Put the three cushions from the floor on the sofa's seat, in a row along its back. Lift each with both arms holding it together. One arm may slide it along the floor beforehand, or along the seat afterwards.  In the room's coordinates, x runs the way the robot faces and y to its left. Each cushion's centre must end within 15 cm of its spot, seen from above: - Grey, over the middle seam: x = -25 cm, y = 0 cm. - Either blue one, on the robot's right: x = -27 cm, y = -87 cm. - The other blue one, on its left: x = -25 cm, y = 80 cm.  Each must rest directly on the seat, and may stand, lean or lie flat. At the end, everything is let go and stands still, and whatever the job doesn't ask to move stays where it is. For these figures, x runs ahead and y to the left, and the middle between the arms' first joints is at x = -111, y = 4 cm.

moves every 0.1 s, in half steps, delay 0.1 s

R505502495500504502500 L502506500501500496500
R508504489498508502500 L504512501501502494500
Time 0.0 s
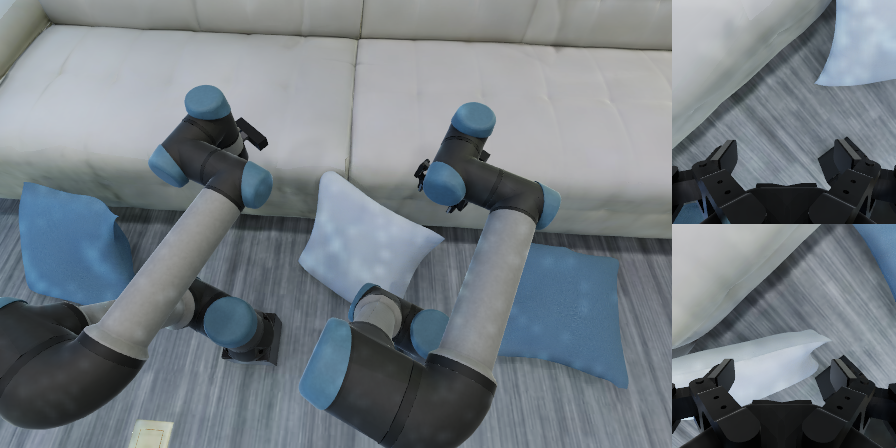C562 R564690366501600502570500428085 L438689376501600503572501431085

R521510473495520505500 L510528502500504486500
R531518458491530509500 L514544502500506478500
R549530437486548514500 L524566502499508469500
R561538421481560517500 L530586503498508463500
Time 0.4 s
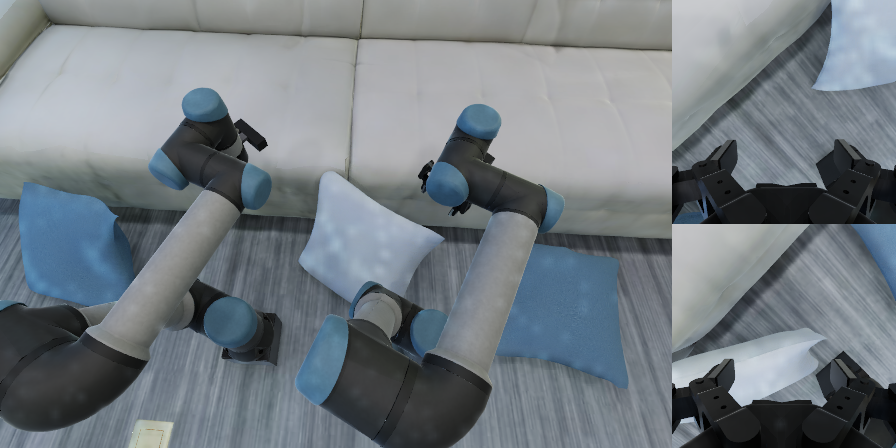C562 R566691364500600500565500424085 L439691377506600503571498430085

R574546409477570519500 L536602500497510459500
R583552402472578520500 L541612499495510457500
R585560400470580521500 L543616497495512457500
R587566403468582521500 L544618493493512456500
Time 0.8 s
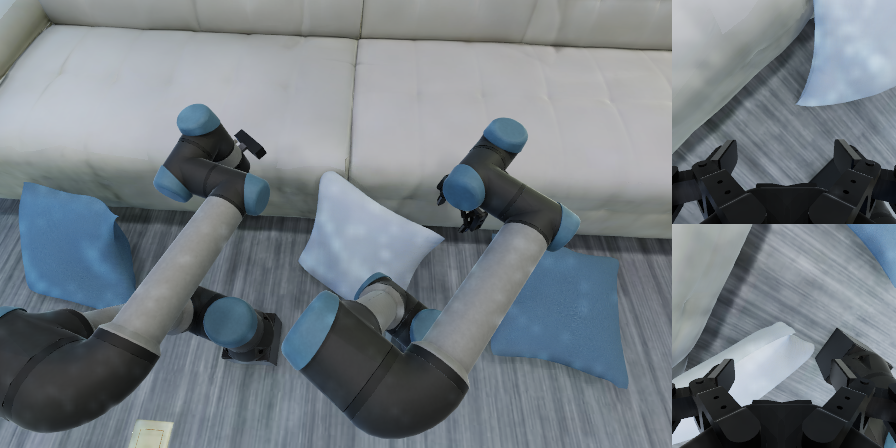C562 R575695354492599493542497409085 L443702377523597502567486427085

R582576408466582525500 L544618491495512459500
R577586413465582529500 L542618489495512459500
R563602423464578535500 L543618487497514459500
R552616431463576539500 L541616484497514457500
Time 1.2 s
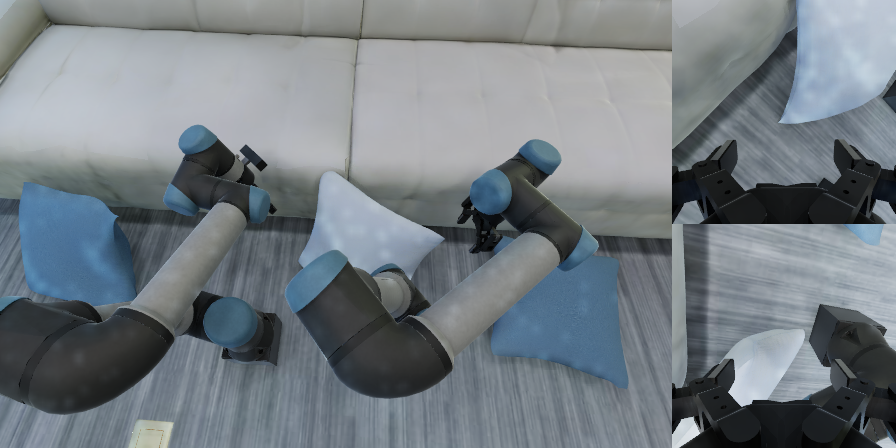C562 R586704343479596485510486401085 L449715377540592499560473424085

R529632446462572545500 L539616482499514457500
R509644459463568551500 L538614480499512455500
R484652471464564557500 L535612481501512456500
R466656482464560561500 L533610481503512456500
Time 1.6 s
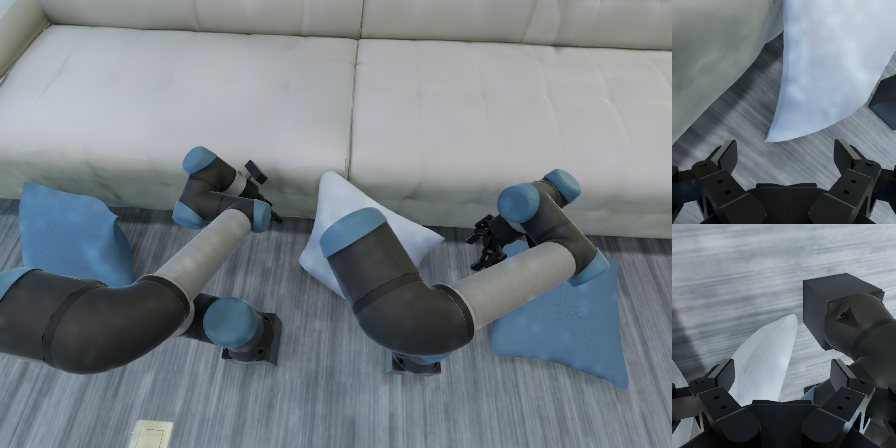C562 R591718337457588480484471406085 L454729376555583495550463421085

R449652488467558564500 L531606487505512456500
R441646490469558566500 L530602491507512459500
R433632491473560565500 L527596494508512461500
R431620491477562565500 L527590498510510461500
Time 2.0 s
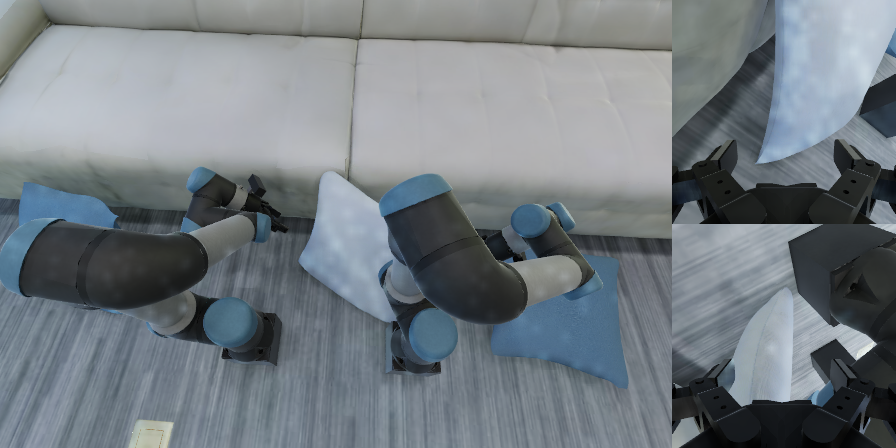C562 R586737335432572483471453416085 L458741375569572494538457418085

R431608491482566562500 L526582504512508463500
R430598493486568561500 L525578510514508464500
R436588498491572557500 L526572516516506466500
R439582502493572554500 L527566523516506466500
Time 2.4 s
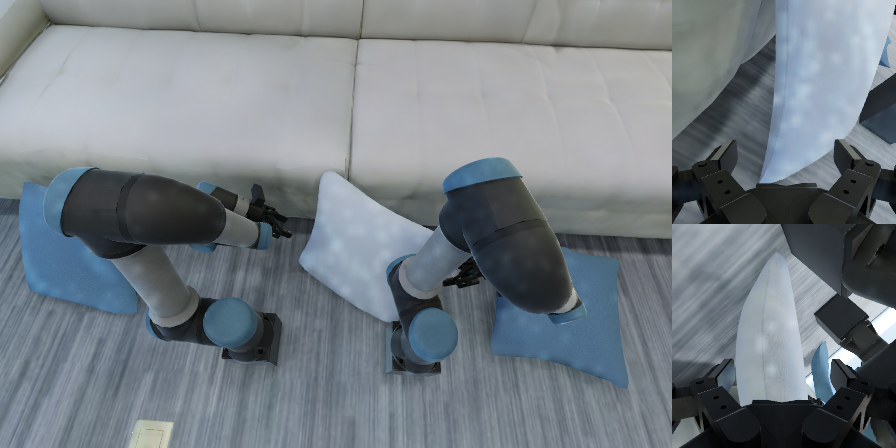C562 R579750334414551499465439429085 L461751376579561495528456415085

R446568507497568546500 L525558522515504468500
R452558510498562540500 L523550522515504470500
R462542510499548530500 L517540517512504476500
R472530510500538522500 L512530512511502482500
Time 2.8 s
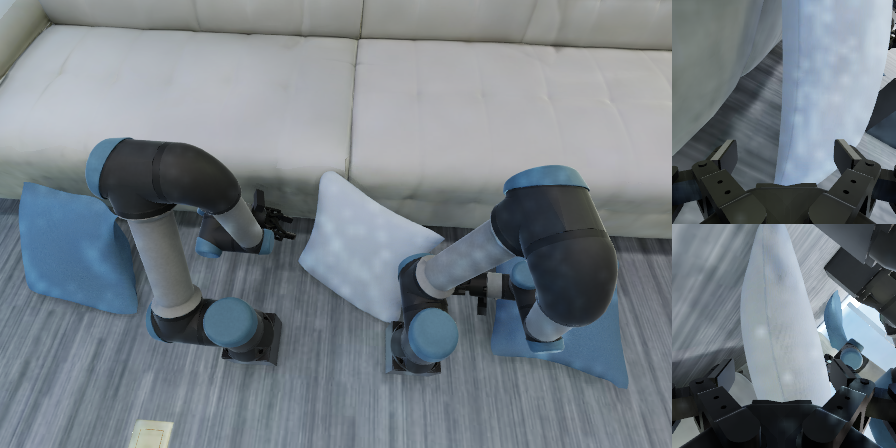C562 R573759334409534523459430442085 L464758379586550497521459411085

R480518509499524516500 L509520508506502489500
R487510506500514510500 L506512503503500492500
R489504504501508506500 L502506500
R491500503
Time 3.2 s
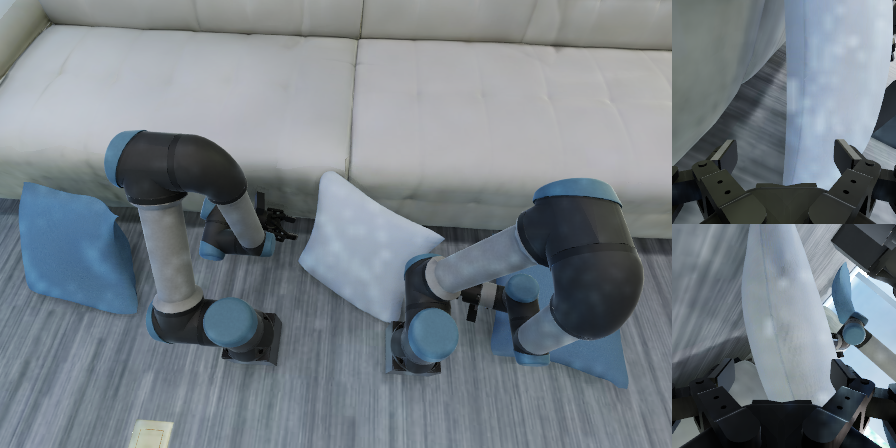C562 R571762335410528534457427447085 L465761380589545498517461410085

R494500501
R494498501
R494498501
R496498501
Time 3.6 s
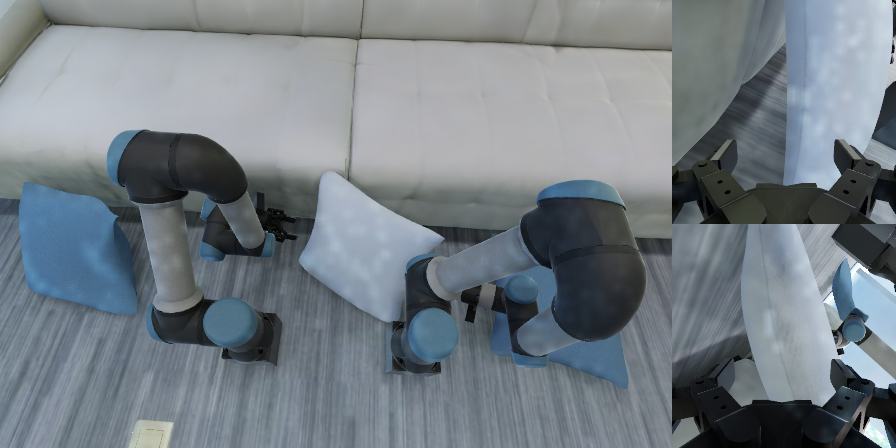C562 R570763335410527535457427447085 L465761380590544498517461410085

hold
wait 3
R498500502 L507502497
R493500503 L513502496
R485502508 L528502488500502502500
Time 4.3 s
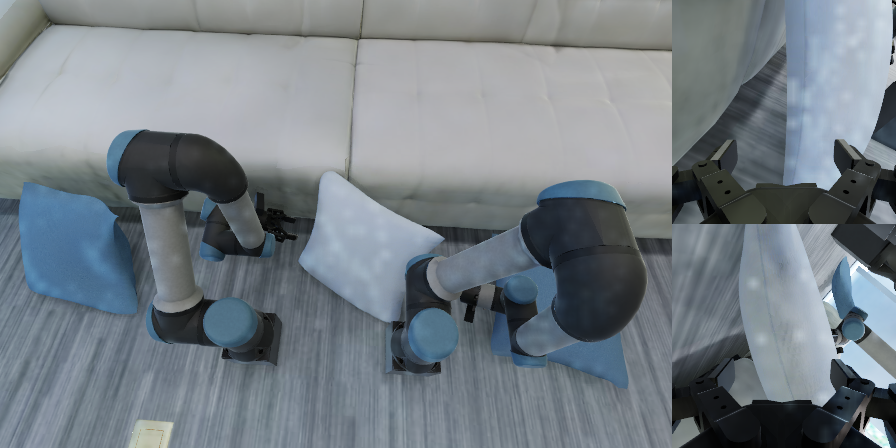C562 R570762335410526536458427447085 L465761380590544498517460410085

R473502514498502500500 L543504483
R458502522 L561504475
R445502526 L574506469
R439502529 L574504469
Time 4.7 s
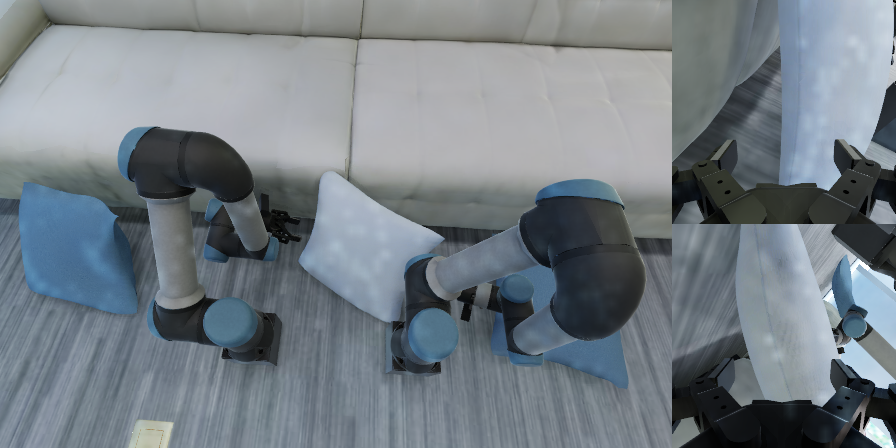C562 R567762337410526536458426447085 L470762379589545497517460410085

R437500528 L572504469
R446500524 L559502475
R456500519 L546502479
R472500512 L531502485
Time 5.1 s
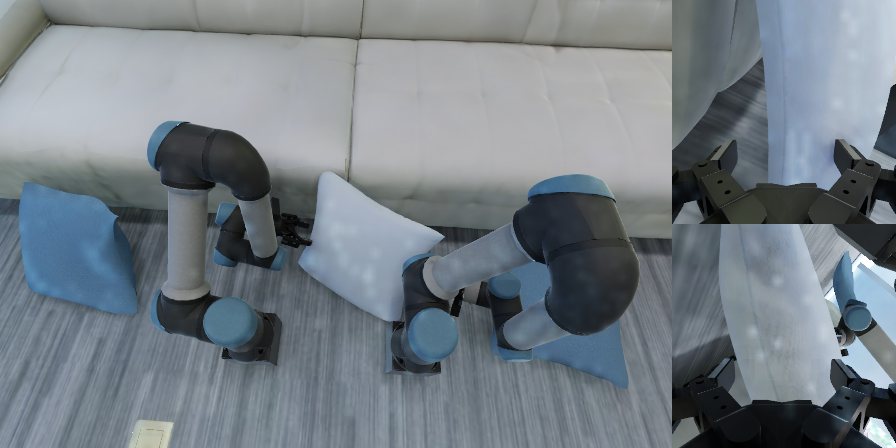C562 R560762340411526537457426448085 L478762375589545497517460410085

R483500507 L520502491
R487500504 L511500494
R492498501 L507500495
R492498501 L505500497
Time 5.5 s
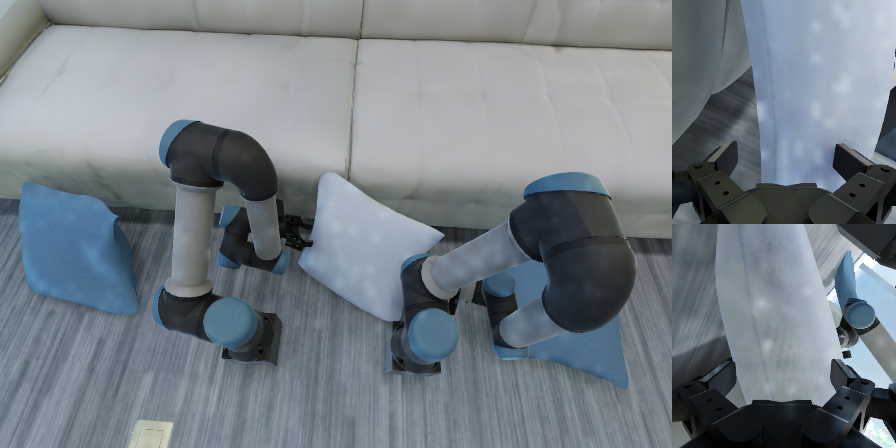C562 R558763341411527537457426448085 L481762374589545497517460410085

R494498501 L505500497
R494498501 L505500497
R494498501 L505500497
R494498499 L503498496
R495490503 L505490497
R497482508500496500500 L505482497500498500500
R502456523500492500500 L505458495500494500500
R507434534500486500500 L505434495500488500500
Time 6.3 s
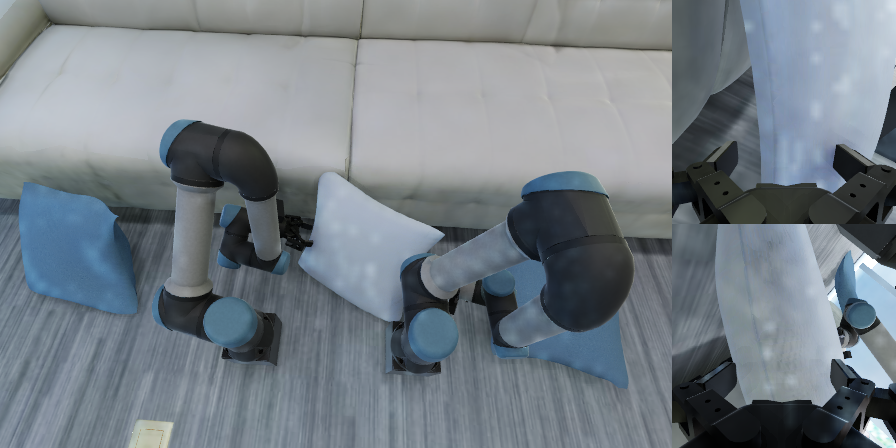C562 R557762342411527536457427448085 L481762374589545498518460410085

R513394555500478500500 L507394495500480500500
R519360572500472500500 L507358495500474500500
R523328585500468500500 L507328495500470498500
R523308595500466500500 L509308495502468498500
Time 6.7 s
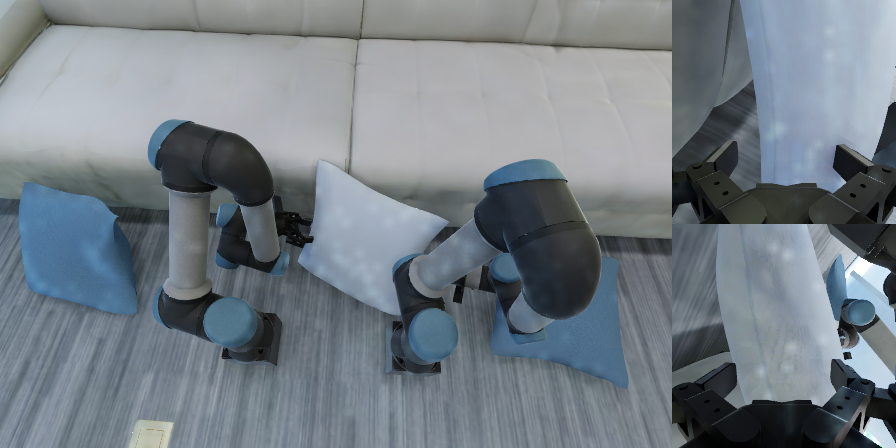C562 R560752347408527530461427444085 L481751374589546504525460412085

R520294599500466500500 L508298499502468498500
R516288600500466500500 L508292501502468498500
R512284599500468500500 L507290507500470498500
R508282599500470500500 L506286511500472498500
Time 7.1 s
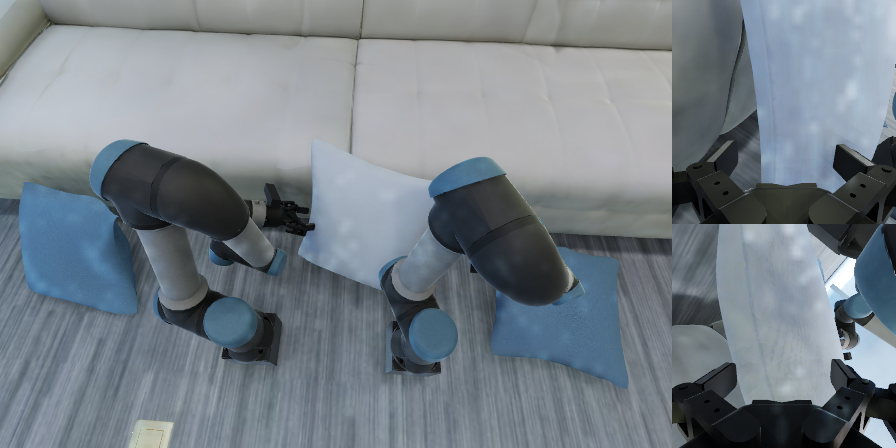C562 R563729359405527517469427439085 L482728375588545517537460416085

R502280598500474500500 L505284521500476498500
R499278595500478500500 L503280529502480500500
R494278596500484500500 L501278547502486500500
R491278596500490500500 L498278561502492500500
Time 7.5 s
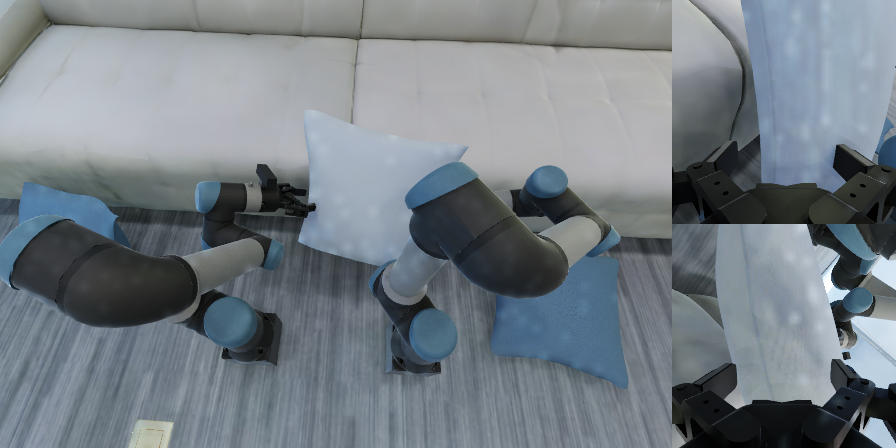C562 R565703371404527506476427436085 L483703378585545526545460421085

R486284601 L494282584
R483292605500500500500 L494288602502502498500
R479308616498504500500 L492302626502506498500
R477322628498508500500 L490316646502510498500
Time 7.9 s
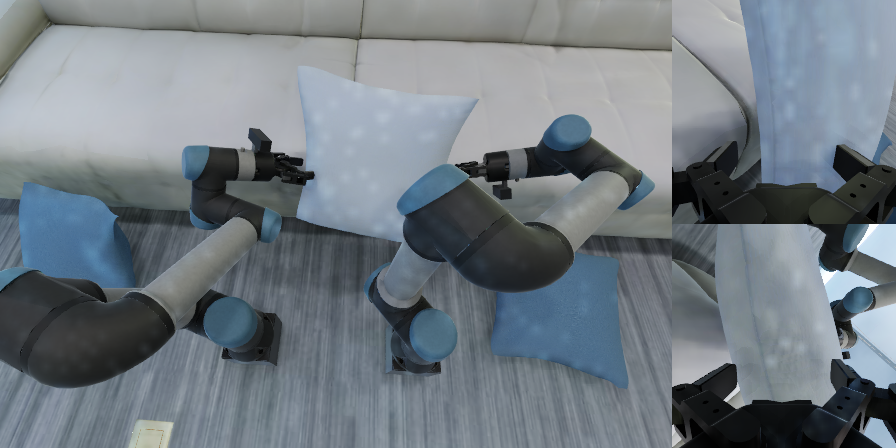C562 R564678383404527504477427436085 L482678387584546528548460422085

R477348642498510500500 L491340669502512498500
R475368654500512500500 L490362685500514498500
R475394666500514500500 L492390701500516498500
R476414674500514500500 L492410711500516498500
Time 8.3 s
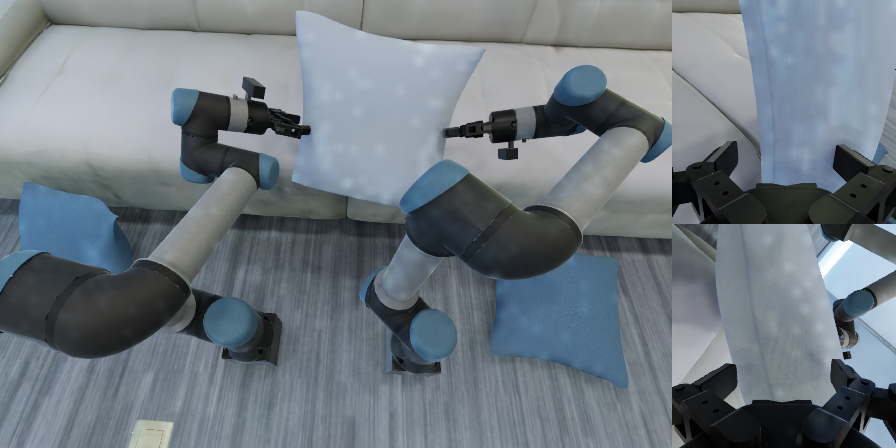C562 R563659399404527508475427437085 L481659407585546525545460420085

R476436685500514500500 L495434720502516498500
R477452689500514500500 L496450726502516498500
R478468695500512500500 L497466729502516498500
R478480699500512500500 L499478731502516498500
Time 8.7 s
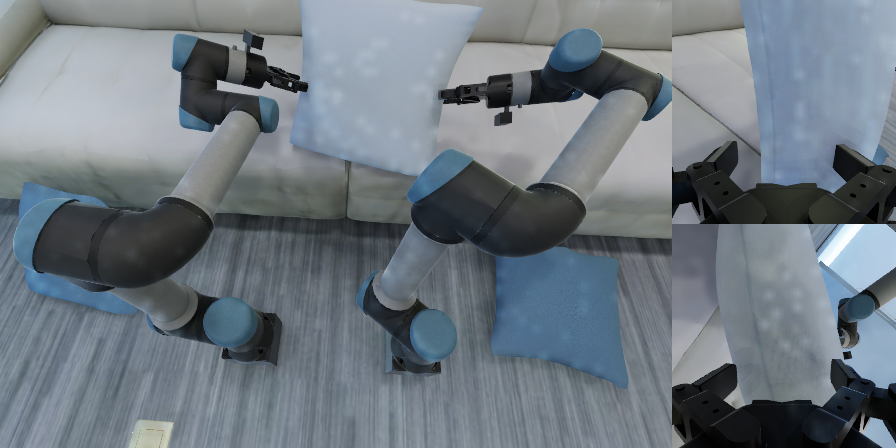C562 R561651421405527514471427439085 L480650433587546520540460418085

R479490703500510500500 L499488731500514498500
R478498707500510500500 L501496731500514498500
R478508709500510500500 L501508731500512498500
R478518709500508500500 L501516729502510500500
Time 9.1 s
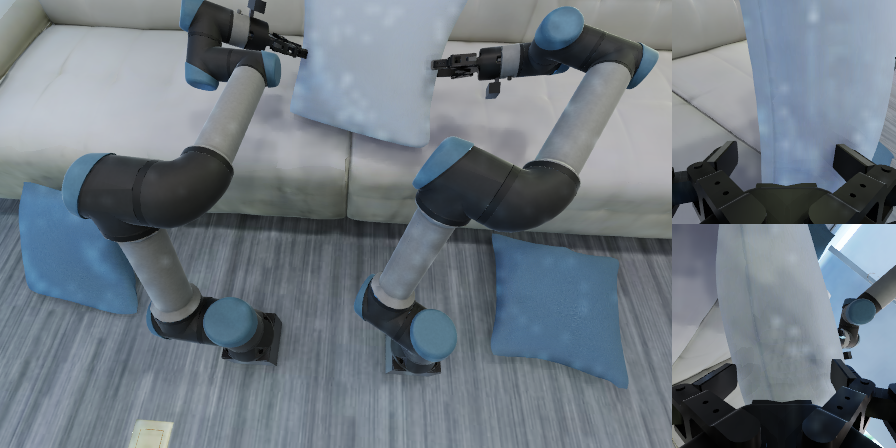C562 R559649445405527518468426441085 L479649461588545515535460416085

R478536695502508500500 L502536711502510500500
R481552681502506500500 L503552695502508500500
R483566643 L504564651502508498500
R484574609 L506574612500506498500
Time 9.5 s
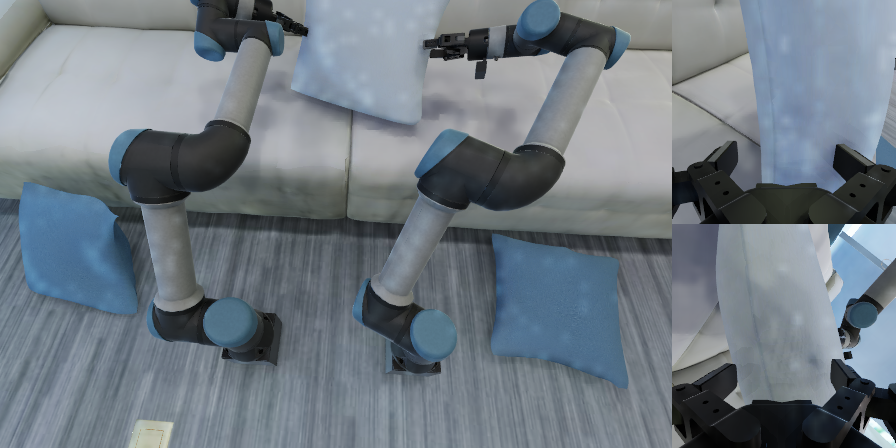C562 R558653468406527522465426442085 L478653488588546512533460414085

R486568571 L507566572
R489558543 L507558542
R488538524 L507538521
R490524513 L507522509
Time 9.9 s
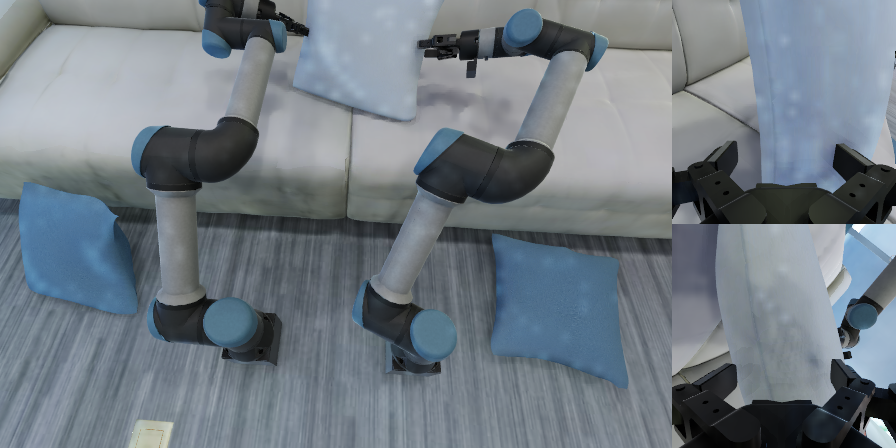C562 R558662478406527523465427442085 L478662499588545511531460414085

R489512506 L508510503
R489506504 L508502501
R489504502 L508500499
R489502502 L508498499
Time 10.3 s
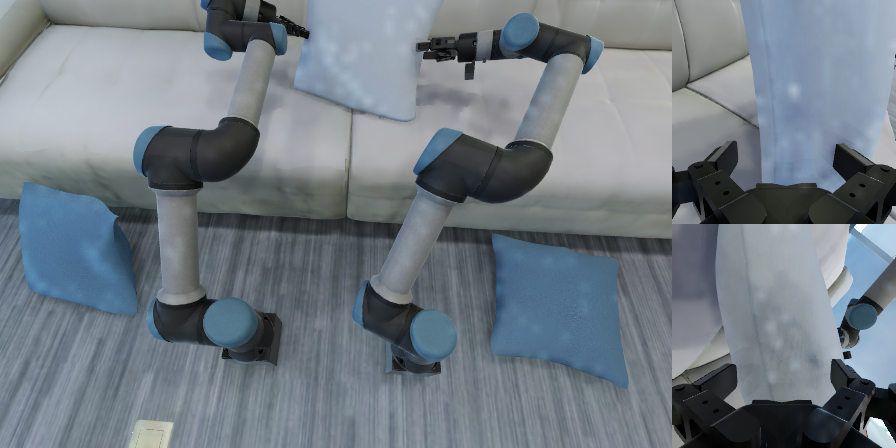C562 R557664479406527523465427442085 L478664500589545511531460414085

R490502500 L508498499
R490502500 L508498499
R490502500 L508498499
R490500500 L509498497
R490500500 L509498497
R490500500 L509498497
R500500498 L498498502
R511500498 L489498504
R543502487 L463496506502500500500
R571506477500500498500 L438496508502500502500
R611512453503498494500 L412492492503498507500
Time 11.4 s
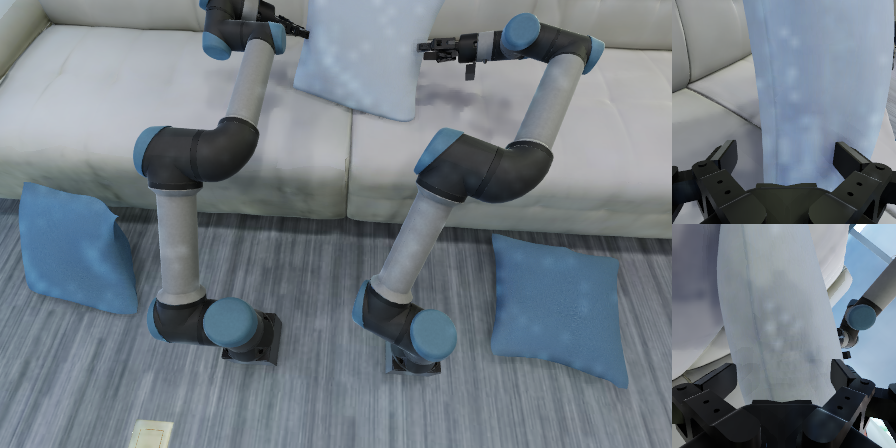C562 R559664479406527523465427442085 L476664500589545511531460414085

R639520431506496491500 L394490477502498511500
R657528404508492485500 L399488445504498515500
R667536383511490484500 L411486415505496517500
R666542365513488480500 L438492383507498519500
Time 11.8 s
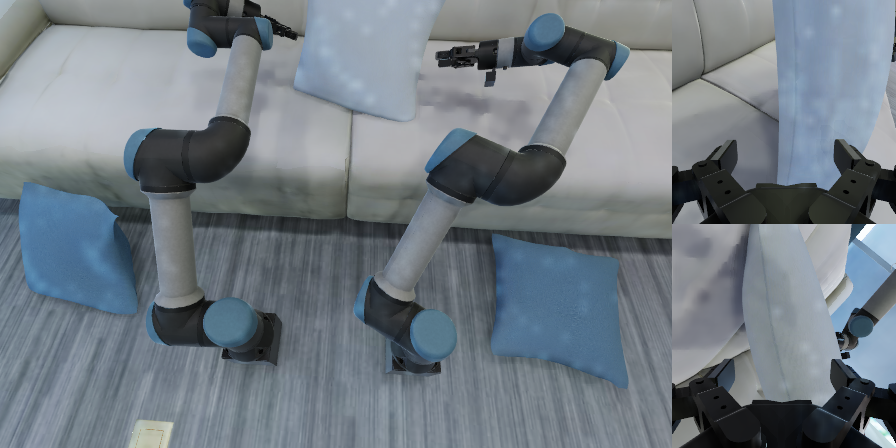C562 R574666472407529522464429440085 L465663498587548512533462414085

R664544352514488478500 L460498358507498519500
R661544344516488474500 L491510343509500520500
R661546342516488474500 L513518332509502518500
R661544342517488472500 L540528330512506516500
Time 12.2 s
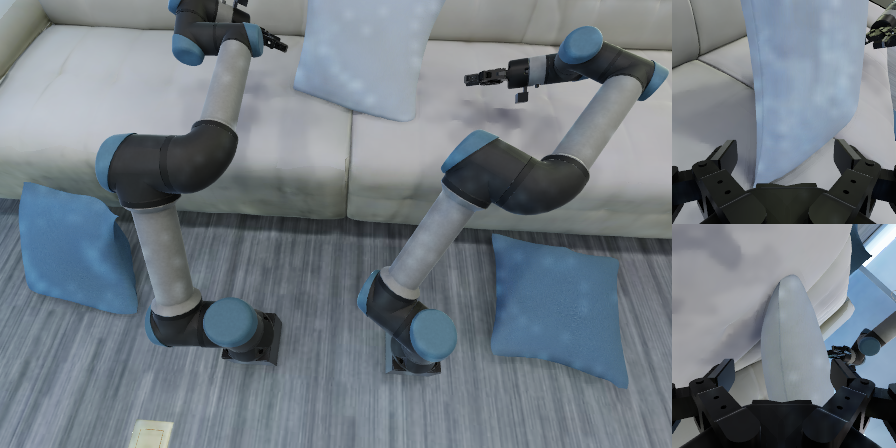C562 R594672455409536519461436434085 L460663483583554514536466413085

R663542342515490472500 L558536329512508512500
R665540344515490472500 L576544330513510510500
R665540344515490472500 L590550332513512508500
R665538344515490470500 L600554334513514506500
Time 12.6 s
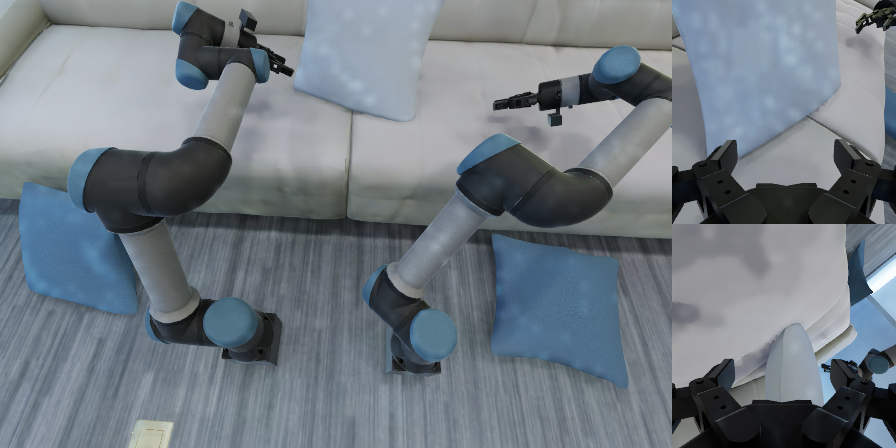C562 R614678437412545518457444429085 L466668463580558514536472411085

R665538344513490470500 L606556335512516504500
R665538342513490470500 L610558334512518504500
R665540342513490470500 L612560334514520502500
R663542342511490469500 L614562332514520502500
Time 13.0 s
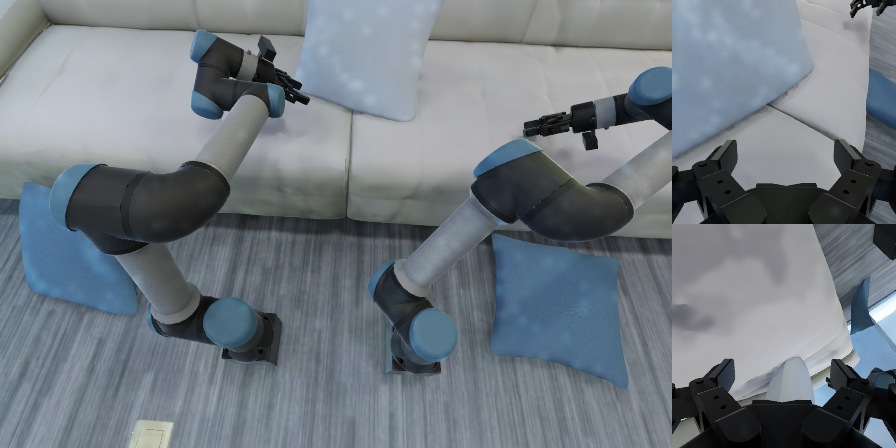C562 R633683419417554517454454424085 L478675444580559511530477408085

R663546342511490469500 L617566331514522502500
R663552344511490469500 L619568331514522500500
R663558346509488469500 L619568329514524500500
R662566350509488469500 L617570331514524498500
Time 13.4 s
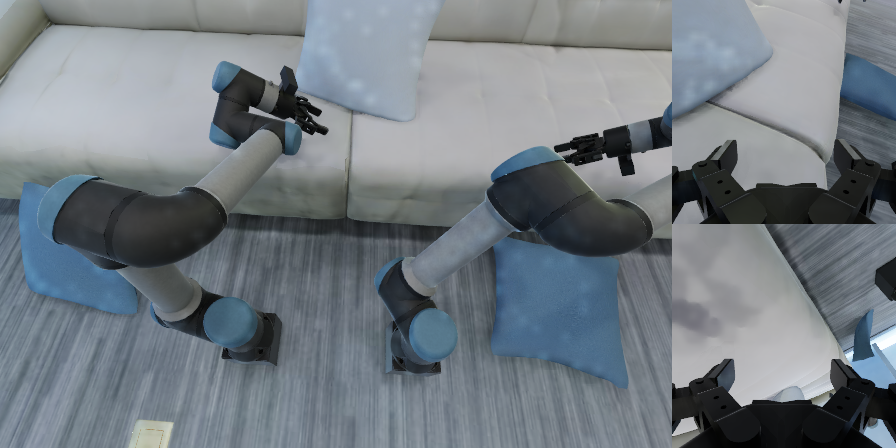C562 R653689400424562517452463420085 L492683424580559507522482404085

R661574354509488471500 L617572331514526498500
R663588360506488473500 L614576334512526498500
R662596364506488473500 L612580336512526498500
R663608372506486475500 L609588343510526500500
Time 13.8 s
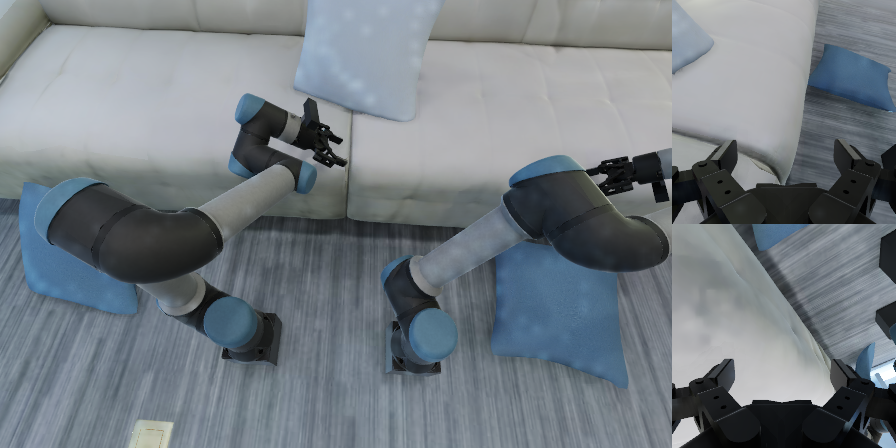C562 R672698383431571516453472416085 L507692404581559502512487402085

R661618380506486475500 L606596349510526500500
R660628388506484475500 L602608360508524501500
R659636396506484475500 L600616370506524503500
R657644406504484474500 L598630384503522505500
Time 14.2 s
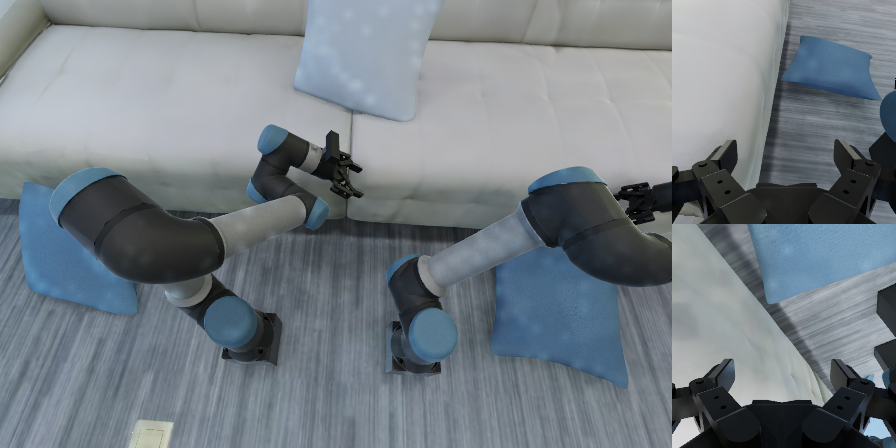C562 R691712369438577514455479413085 L520703386581559496501491400085

R656650412504484474500 L596638394503520507500
R653656419504484474500 L596650408501518508500
R652662423504484474500 L594658420501516508500
R650664427504482474500 L594666434503514509500
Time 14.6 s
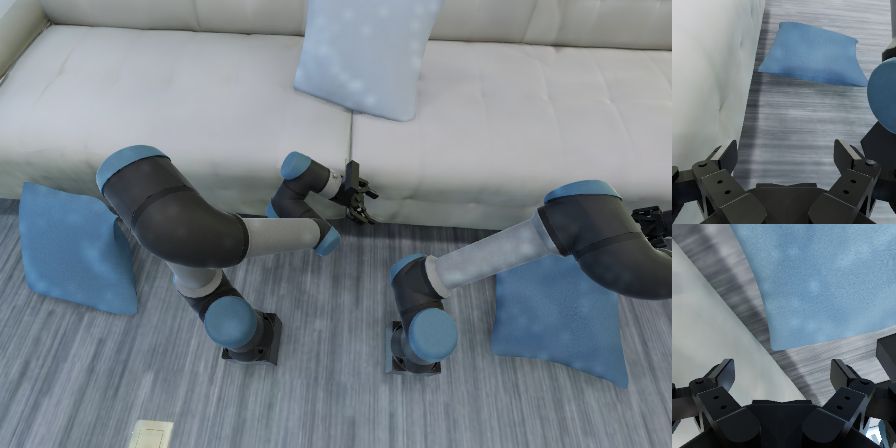C562 R709729358445583512459486410085 L531719373579560489493492401085

R649666429504482474500 L592674444503510509500
R649666429504482472500 L592684458503508505500
R649666429505482470500 L593690466504504503500
R645664430505480470500 L595692479504502499500
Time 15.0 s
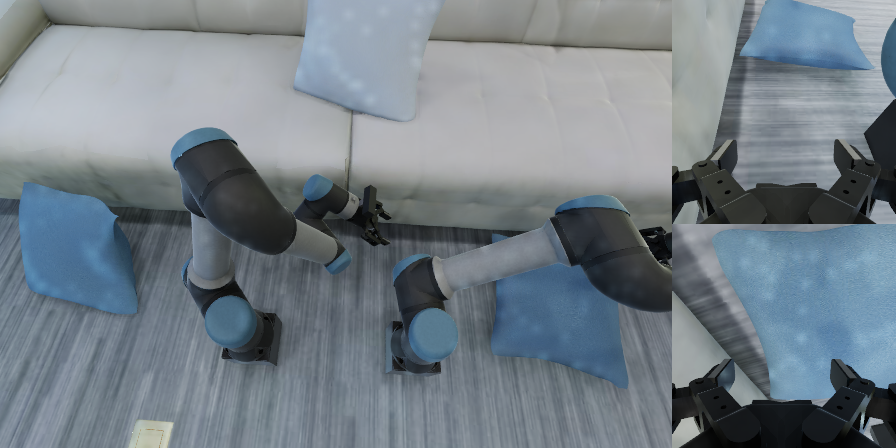C562 R727749350453588510465492407085 L543740366576563486488492401085

R643662430505480470500 L596694485507500495500
R628646438503482472500 L587676490508498491500
R612632445502484474500 L578660492506498487500
R588602458501486480500 L559624495506498487500
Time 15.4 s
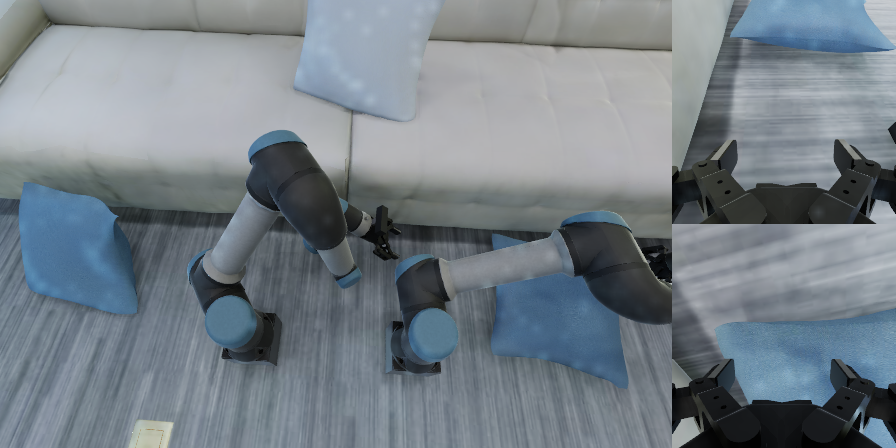C562 R743768342463592508472497404085 L554763365577562487488494401085

R566578468501490484500 L545594497504498488500
R544550479502494490500 L529560497503498492500
R527530486501496494500 L518534499
R516516490 L512518500
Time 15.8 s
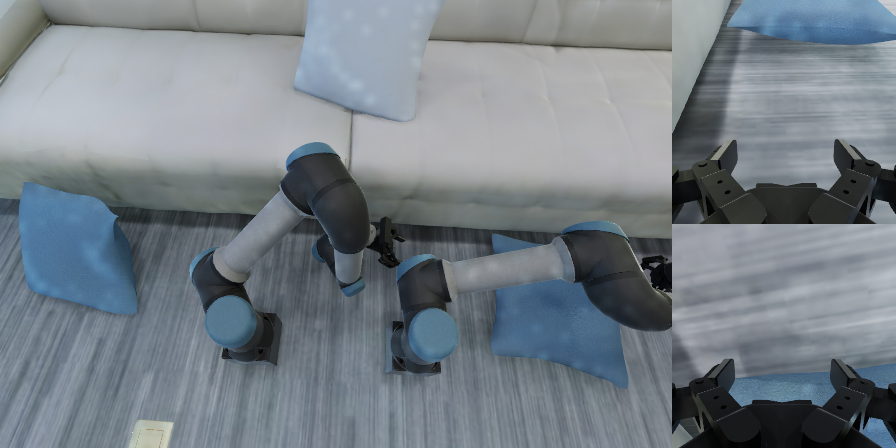C562 R752779338469595507476500403085 L559775364580559489489497401085

R511508494 L508508499
R507504497 L506504501
R507500497 L504500501
R504500499
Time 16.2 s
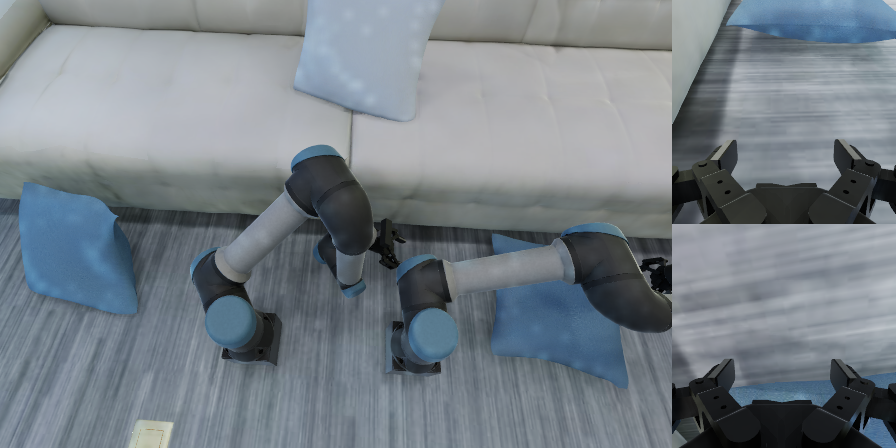C562 R753780338470595508477500403085 L560777364581558489489497401085

hold
hold
hold
hold
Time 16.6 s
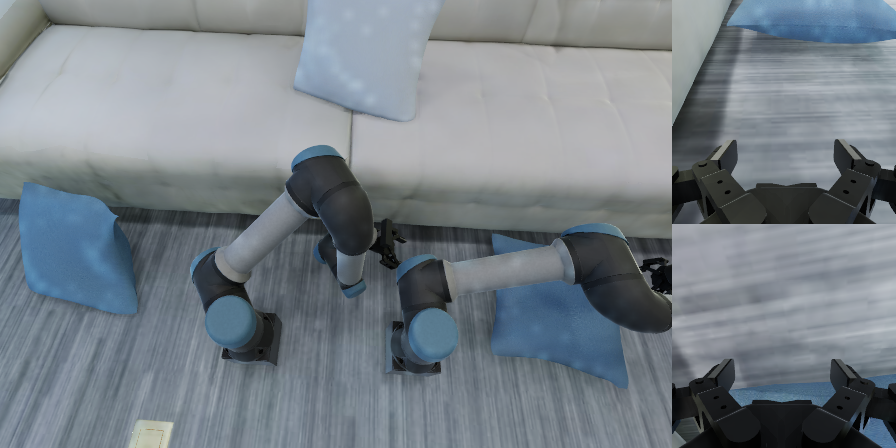C562 R754780337470595507477500403085 L561777364581558489489497401085

hold
R500510500
R502520500
R508548501
R512572502
R505586505
R497592508500498500500
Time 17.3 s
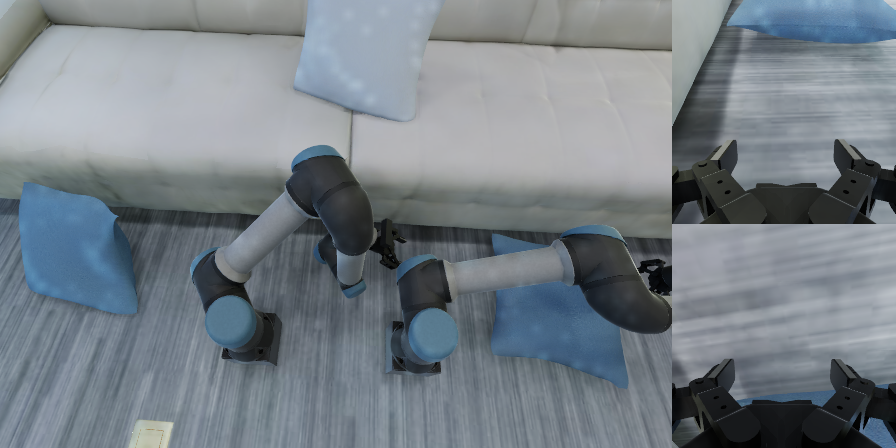C562 R754785337470595507477500403085 L561777364581558489489497401085

R482572509
R469552513
R461532514
R457518515
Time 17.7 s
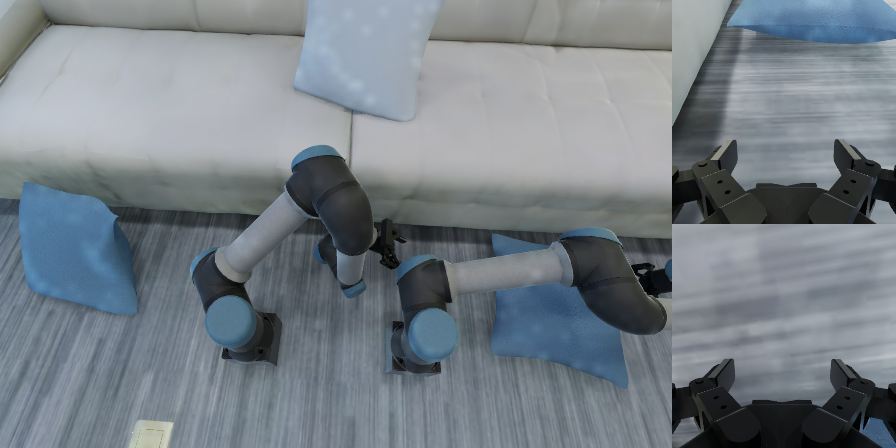C562 R753794338470595507477500403085 L561777364581558489489497401085

R458504520500496500500
R457498525
R450494532500490500500
R443492541500488500500
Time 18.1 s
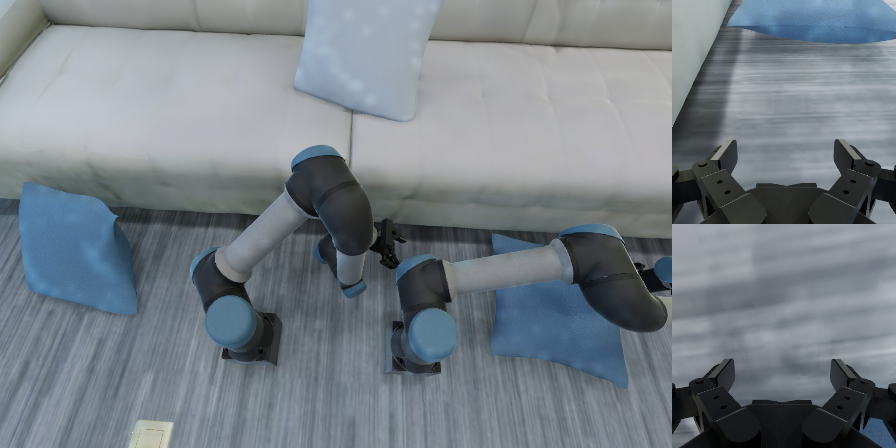C562 R748796340470595507478500402085 L561777364581558489489497401085

R427490551500482500500
R413490559500480500500
R399490563500476498500
R390490567500474498500
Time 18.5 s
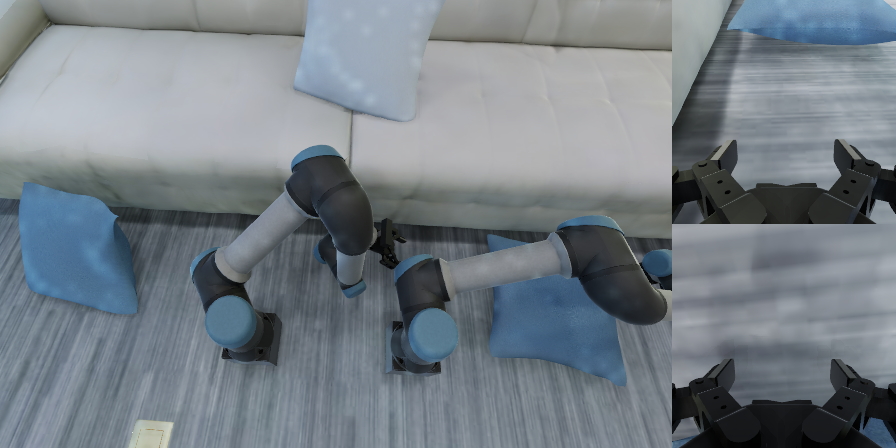C562 R740797345469595505484500401085 L561777364581558489489497401085

R382490566500472498500
R378490565500472500500
R375490561500472500500
R373492558500472500500
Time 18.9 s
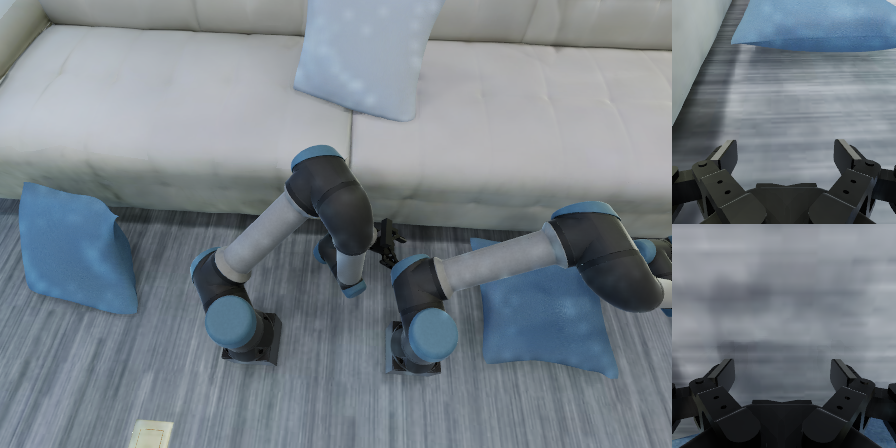C562 R727796352469595502495500400085 L561777364581558489489497401085

R372492554500472500500
R370492552500472500500
R371492546500472500500
R374492542500474500500
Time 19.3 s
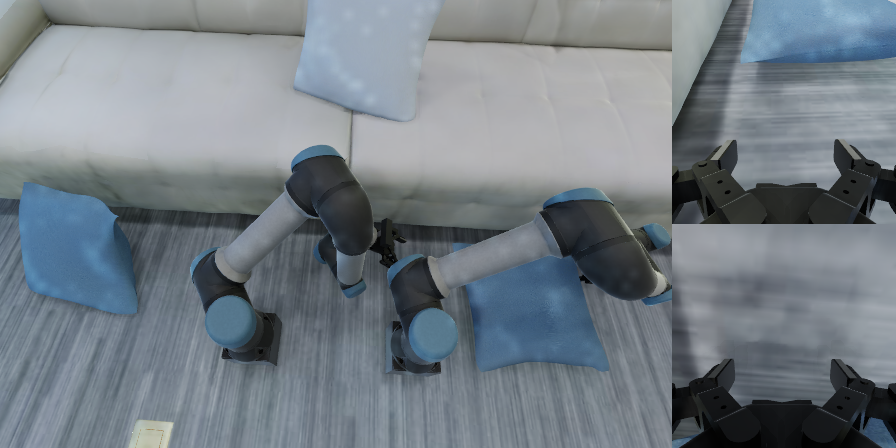C562 R712796358469595498506500400085 L561777364581558489489497401085

R393492533500478500500
R413492526500482498500
R440492519500488498500
R462492512500492498500
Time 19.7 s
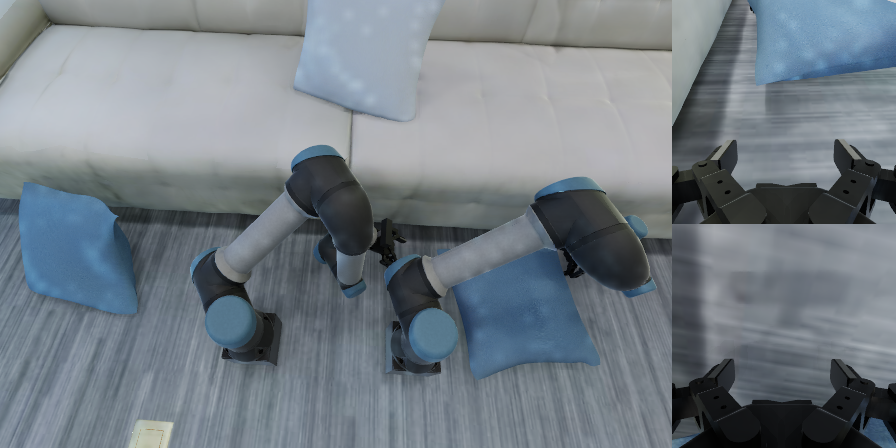C562 R699796362469595495515500401085 L561777364581558489489497401085

R478492509
R487492506
R493492505
R495492505
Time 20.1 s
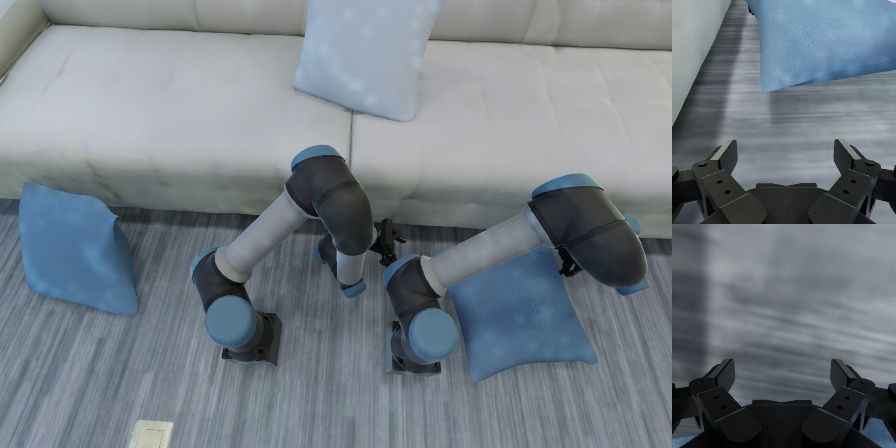C562 R696796363470595494517500402085 L561777364581558489489497401085

R495494503
R498494502
hold
hold
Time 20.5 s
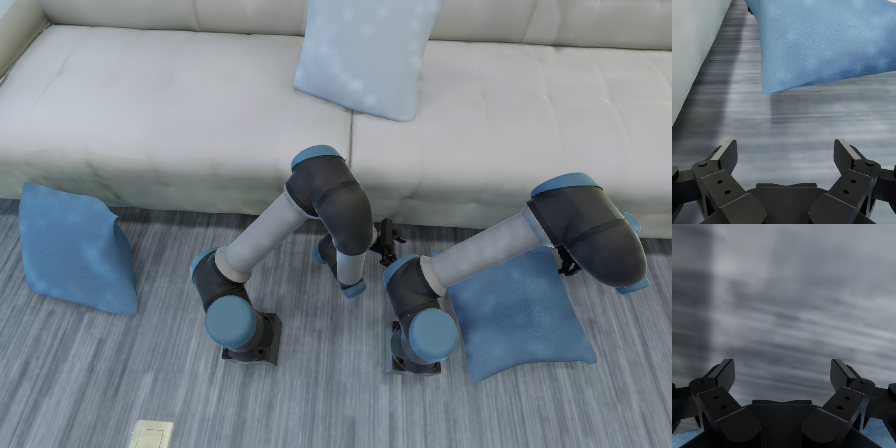C562 R696795364470595494518500402085 L561777364581558489489497401085

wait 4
R510498500 L500502500
R521492497 L500504500
R549482484502506500500 L498508498
R574474467504512499500 L498510498498500498500
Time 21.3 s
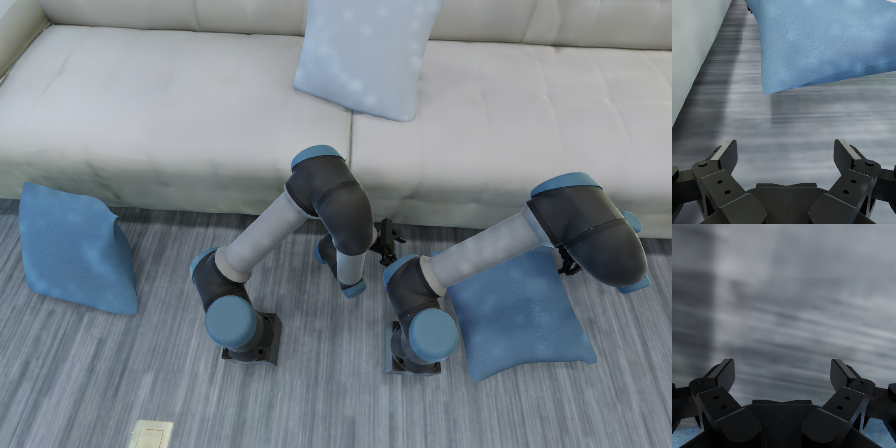C562 R697794364470595494518500402085 L561777364581558489489497401085

R604468432506522499500 L499514496
R626464401509530497500 L501514496
R633460368510538500500 L501516494
R635458344512544500500 L503516494
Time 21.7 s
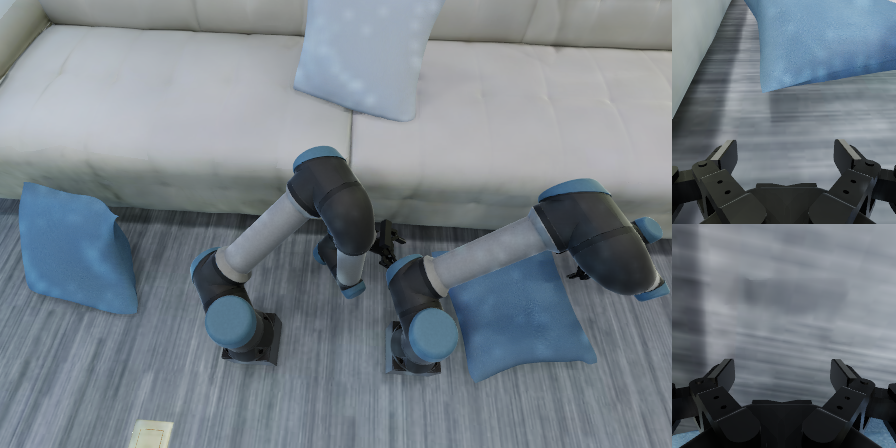C562 R707790357471596499511502401085 L560778364581558489489497401085

R606446321513552506500 L505518493
R580434308515558510500 L507520493
R547426297516562515500 L511520494
R526418289516564517500 L513520494502500500500
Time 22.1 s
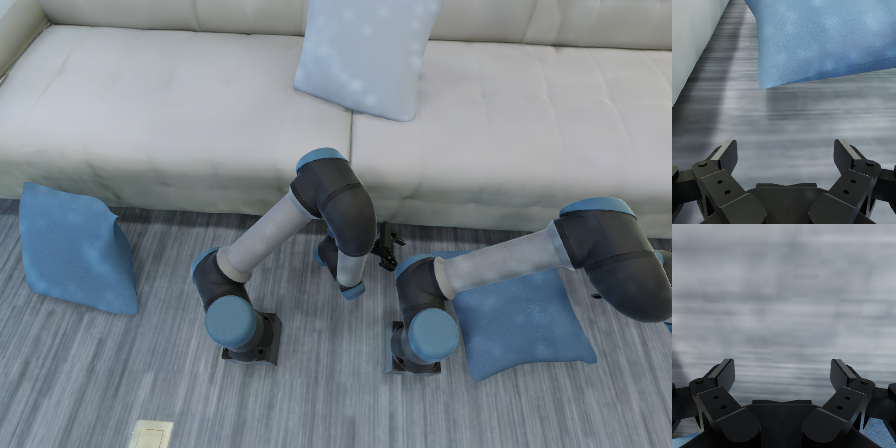C562 R721784337470595510491507401085 L561780363581557489489497401085

R507420284517566517500 L515518496
R493424280517568517500 L517518497
R477438277519572517500 L518518499
R465450278519574519500 L522518502
